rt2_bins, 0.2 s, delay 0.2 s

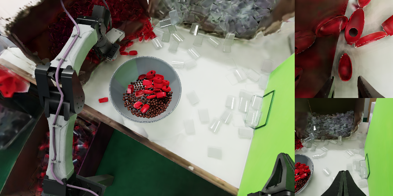R 234 -208 420, 95 0 -31, 0 -100 0, 0. L 538 307 37, 22 -4 -98, -20 -98 0, 27. Camera 153 1 752, 32 12 -94, 33 -94 -1

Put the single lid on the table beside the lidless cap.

0 128 128 128 128 128 128 255 128 128 128 128 128 128 181
